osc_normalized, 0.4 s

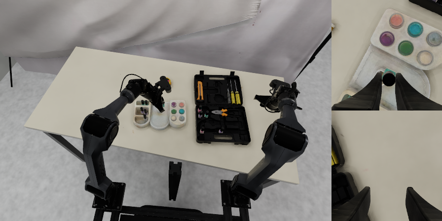R 379 -477 136, 33 -18 -93, -46 -89 1, 40. L 409 48 149, 25 -38 -89, -91 -41 -8, 14. Camera -132 15 962, 51 1 -86, 0 -100 -2

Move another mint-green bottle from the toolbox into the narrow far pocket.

[0.000, 0.000, 0.000, 0.000, 0.000, 0.000, 0.20, 0.132, 0.335, -0.027, 0.003, -0.016, -0.008, 1.00]
